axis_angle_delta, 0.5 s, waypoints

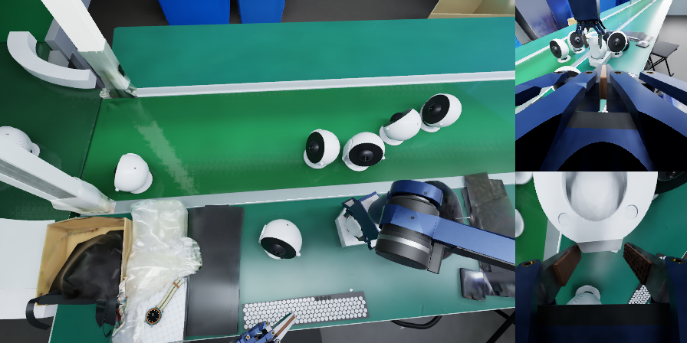R 497 -263 116, 7 -11 -99, -92 -40 -2, 59. L 299 -63 199, 51 -73 -46, -84 -54 -7, 0. Camera 367 1 780, 40 -2 -92, -3 -100 1

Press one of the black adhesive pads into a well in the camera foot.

right position: -0.2 0.5 3.9; rotation: 0.61 0.69 0.40 0.2; gripper: 6.0
left position: 0.0 0.0 0.0
